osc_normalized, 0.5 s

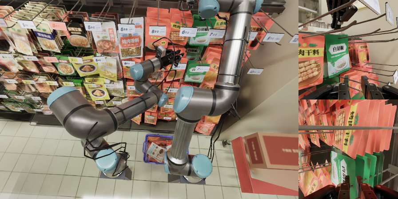R 709 -220 1501, 48 -21 -85, 87 -1 49, 15. L 553 -117 1373, 61 -79 -8, -79 -61 0, 26. Camera -129 43 1941, 53 1 -85, 5 -100 2

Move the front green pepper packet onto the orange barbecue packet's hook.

[0.027, 0.001, -0.034, -0.001, 0.010, -0.009, 0.65, 0.000, 0.000, 0.000, 0.000, 0.000, 0.000, 0.40]
